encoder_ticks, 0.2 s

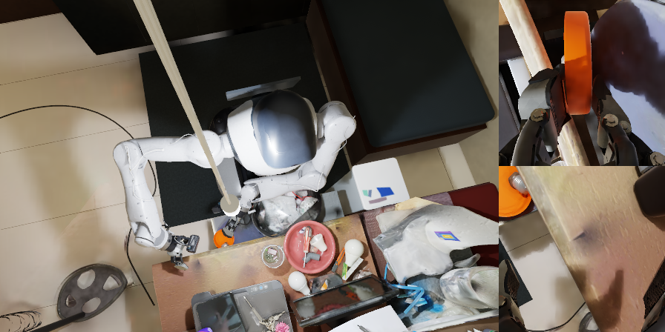R joints 13 14 -28 -102 -64 -43 -7, 351 -426 122, 48 48 -73, 86 -40 31, 120. L joints 51 -103 17 -60 126 7 -46, 284 -257 -28, 66 -61 -43, -31 29 -90, 20. Camera 379 -169 1550, -25 5 -97, 21 98 0
2201,2209,1731,890,1320,1563,1967,120,2625,878,2239,1360,3483,2123,1522,20

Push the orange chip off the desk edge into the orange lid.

2201,2209,1731,890,1320,1563,1967,121,2615,885,2247,1337,3484,2114,1541,3
